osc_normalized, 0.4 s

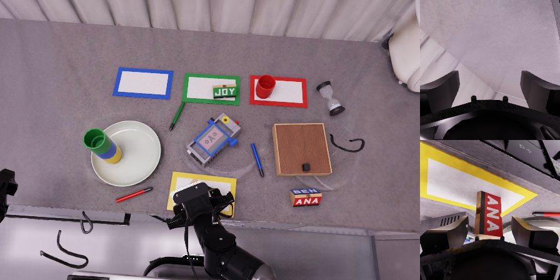R 261 15 61, 58 28 -77, -44 90 0, 66. L 230 423 190, 67 35 -65, -71 54 -44, 79. Camera 152 -26 762, 35 1 -94, 5 -100 1

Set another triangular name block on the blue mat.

[0.058, 0.023, -0.114, -0.024, 0.002, -0.005, -0.53, 0.000, 0.000, 0.000, 0.000, 0.000, 0.000, -0.86]
